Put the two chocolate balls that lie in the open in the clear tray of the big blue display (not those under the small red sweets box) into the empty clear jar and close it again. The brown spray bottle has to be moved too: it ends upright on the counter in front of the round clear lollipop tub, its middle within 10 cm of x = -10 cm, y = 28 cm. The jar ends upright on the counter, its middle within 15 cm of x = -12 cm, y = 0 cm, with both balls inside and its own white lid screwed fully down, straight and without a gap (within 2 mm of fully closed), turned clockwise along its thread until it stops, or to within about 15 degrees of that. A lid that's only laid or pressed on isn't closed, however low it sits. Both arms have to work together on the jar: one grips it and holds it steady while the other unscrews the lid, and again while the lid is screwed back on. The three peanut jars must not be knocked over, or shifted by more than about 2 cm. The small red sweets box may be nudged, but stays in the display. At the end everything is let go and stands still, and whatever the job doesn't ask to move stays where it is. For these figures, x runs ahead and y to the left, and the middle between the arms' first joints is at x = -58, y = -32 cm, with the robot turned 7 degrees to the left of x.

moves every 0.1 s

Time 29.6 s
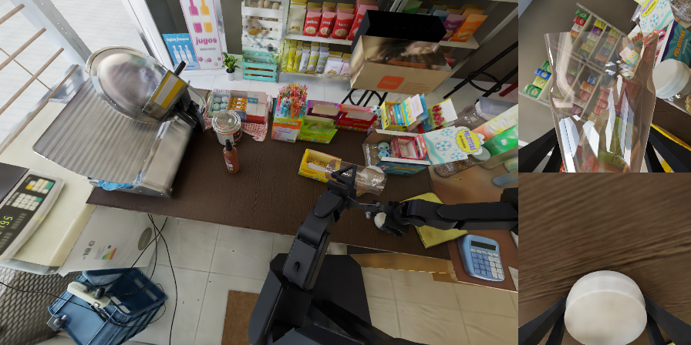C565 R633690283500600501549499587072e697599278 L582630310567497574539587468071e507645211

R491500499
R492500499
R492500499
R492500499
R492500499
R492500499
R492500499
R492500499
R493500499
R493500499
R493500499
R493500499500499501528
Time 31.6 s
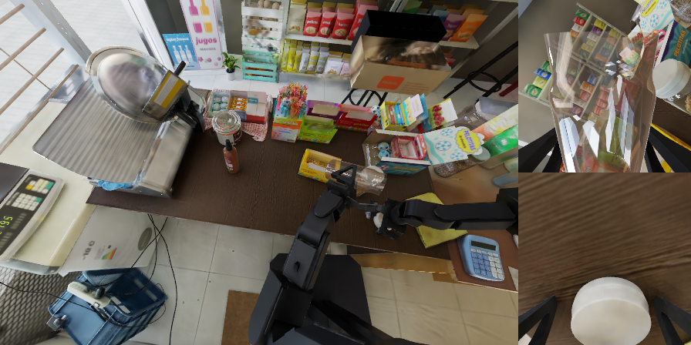C565 R631690282499600501548500588098e696600279 L582630310567497574539587468071e507645211

R500484501
R500480502
R501476506
R503474506
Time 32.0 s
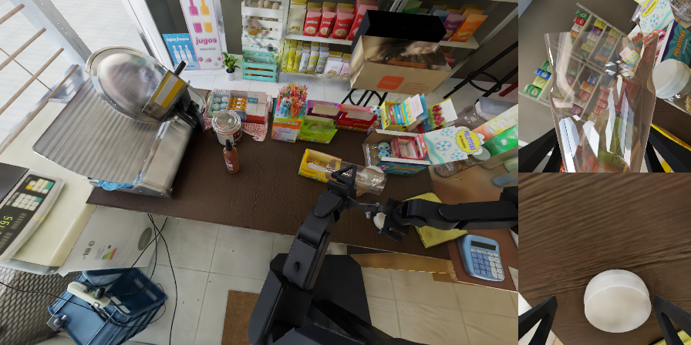C565 R629684281499600500547500588098e697597279 L582630310567497574539587468071e507645211

R505464506501502501460
R504454505501502501460
R504451511503504501470e519477497
R506454515504506501491e517478496
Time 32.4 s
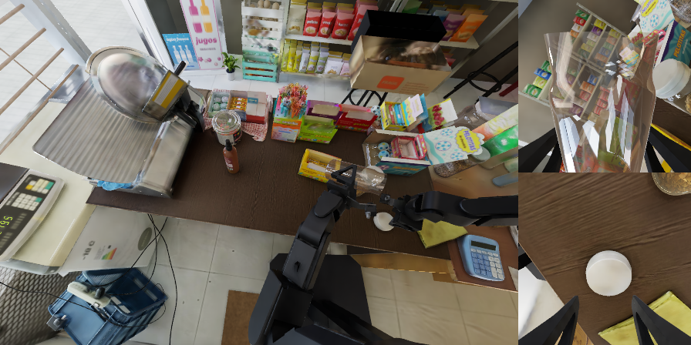C565 R630670283500600500550500586053e701590280 L582630310567497574539587468071e507645211

R513465528506513500500
R519470540509519498500
R522474548510523497500
R524477550509524497500
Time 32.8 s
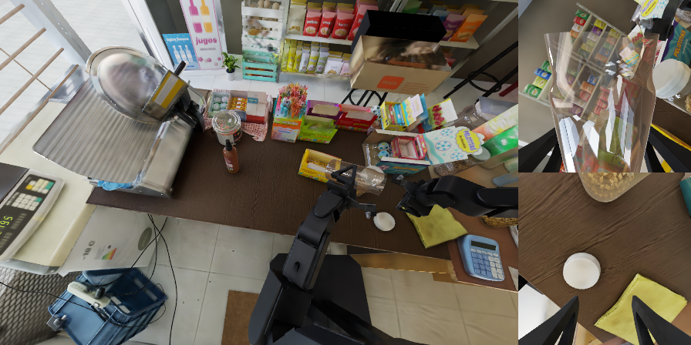C565 R634660293503600508567492574053e703585279 L582630310567497574539587468071e507645211

R523479554510525497500
R522481555510526496500e495481507
R516484555510525496500e487482512
R509485557511523496500
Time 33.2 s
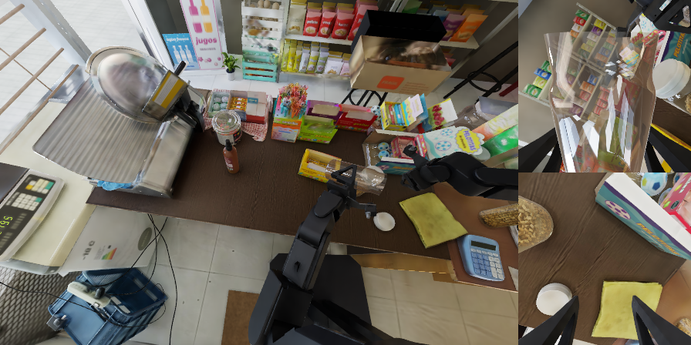C565 R643654315514597518590479539053e701580282 L582630310567497574539587468071e507645211

R504493554509523496500
R504495555509524496500
R500496558509524497500
R498497559509524497500
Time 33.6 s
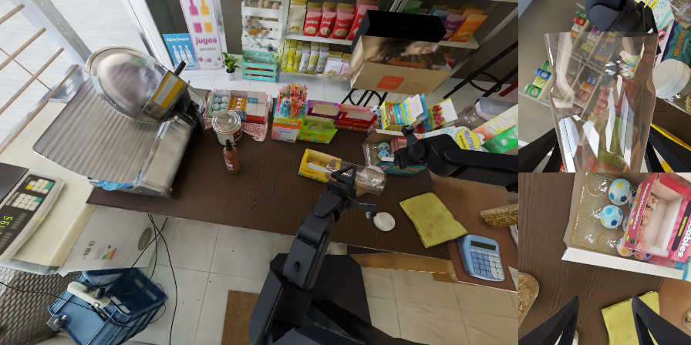C565 R644654335526594523596472507053e688582289 L582630310567497574539587468071e507645211

R500504556509524497500e454503516
R501509552508523497500e451507513
R506519540506516496500
R509531528504511498500
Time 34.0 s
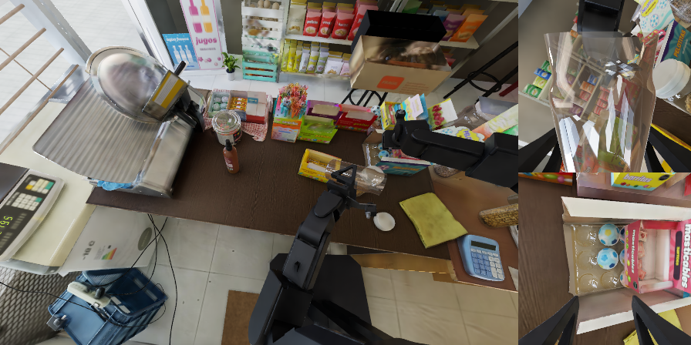C565 R642659353534590525593469482053e671586293 L582630310567497574539587468071e507645211

R511535512500507499500
R510527506499505499500
R505510505
R502501503
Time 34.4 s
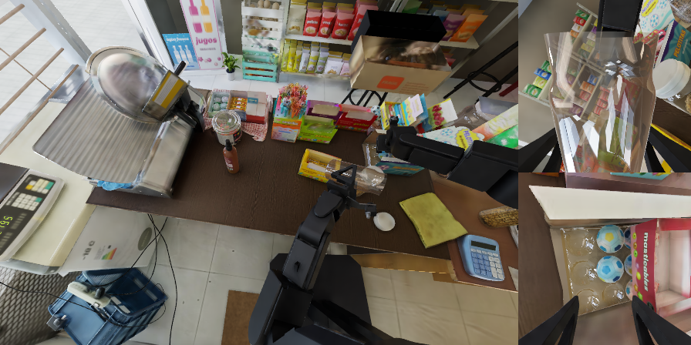C565 R645669355537590523592468478053e667593293 L582630310567497574539587468071e507645211

R501498502
R500498502
R500498502
R500498501
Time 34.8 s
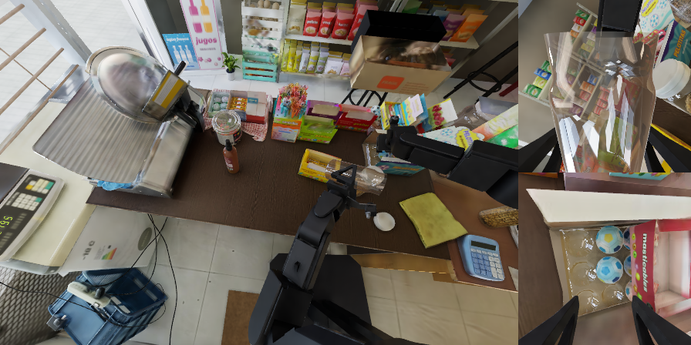C565 R645668355537590523592468477053e667593293 L582630310567497574539587468071e507645211

R500498501
R500498501
hold
R503506502
R506513504
R511520504
R513526502
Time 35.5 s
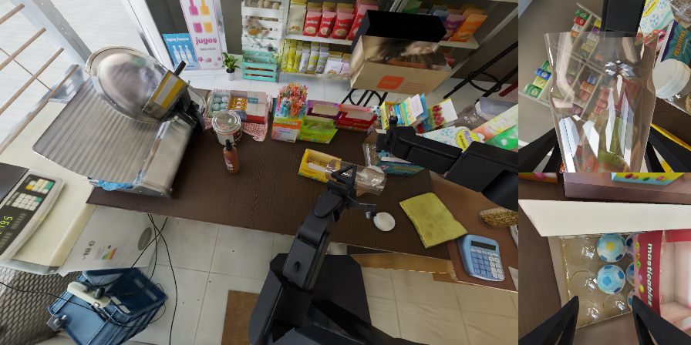C565 R647672358536590524593469478053e666595292 L582630310567497574539587468071e507645211

R512523500
R510518499
R507515499
R505515498
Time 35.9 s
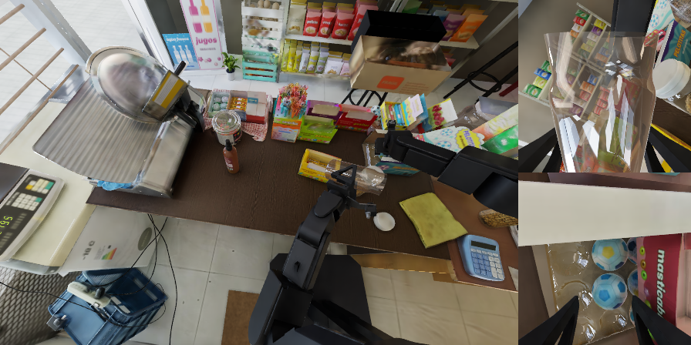C565 R650679359536590524592469478053e664598291 L582630310567497574539587468071e507645211

R505515498
R506514499
R506512500
R506512499
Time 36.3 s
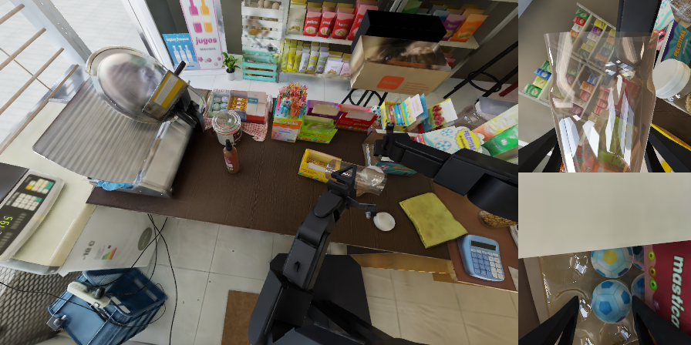C565 R651682359536590524592469478053e662600291 L582630310567497574539587468071e507645211

R504508498
R503506497
R501503498
R501503498
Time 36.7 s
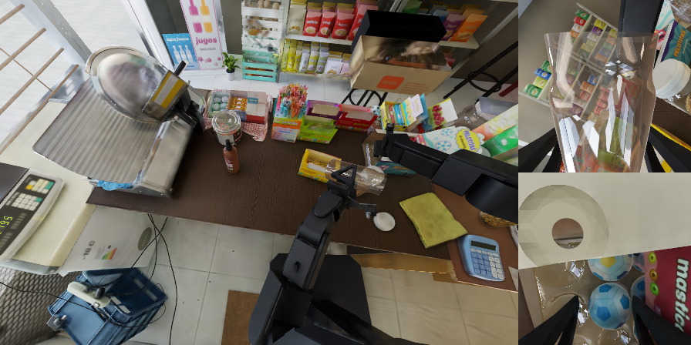C565 R652684359537590523592468477053e661601290 L582630310567497574539587468071e507645211

R500503498
R500503498
R500503498500500500495
R500502499500500500495
R500501499500500500490
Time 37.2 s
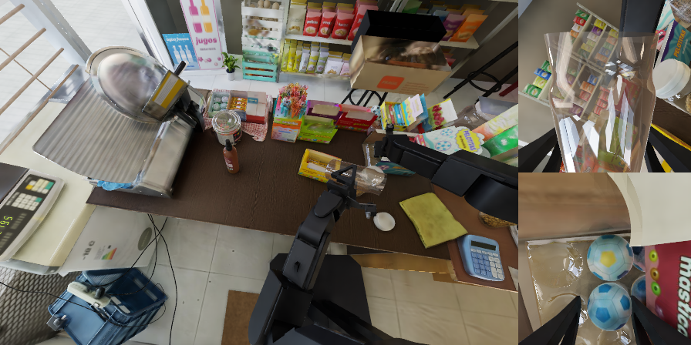C565 R653684359537590523592468477047e661601290 L582630310567497574539587468071e507645211

R500500500500500500490
R499500500500500500490
R499500500500500500490
R499500500500500500495
